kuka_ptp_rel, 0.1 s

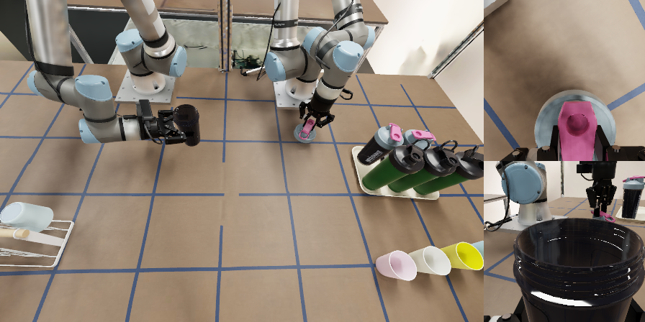R joints 72 -75 127 -77 -41 -161, 327 -126 116, -34 90 -26, 94 35 0, 77. L joints -69 -67 -148 -54 90 233, 289 340 83, 0 0 -100, 53 85 0, 33. Camera 819 15 709, -50 7 -86, 2 100 6

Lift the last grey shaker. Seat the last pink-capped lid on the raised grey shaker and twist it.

R: PTP_REL {A1 1.49, A2 -0.05, A3 -1.87, A4 1.36, A5 0.88, A6 0.74}
R: GRIP(37.1)
L: PTP_REL {A1 -2.07, A2 0.20, A3 2.53, A4 -2.71, A5 0.05, A6 -5.34}
L: GRIP(0.1)
